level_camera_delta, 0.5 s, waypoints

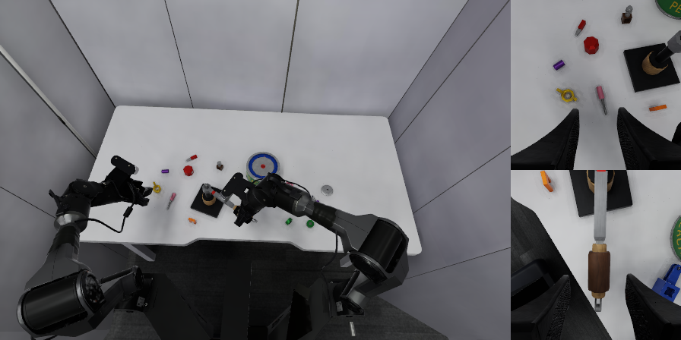R -15 786 312, -27 95 15, 52 2 85, 48. L -321 760 365, 31 82 49, 86 -1 -52, 32. Camera 936, 2 87 49, 100 -2 0

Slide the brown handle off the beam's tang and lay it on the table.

R514506494497500495501 L500500500500500500499
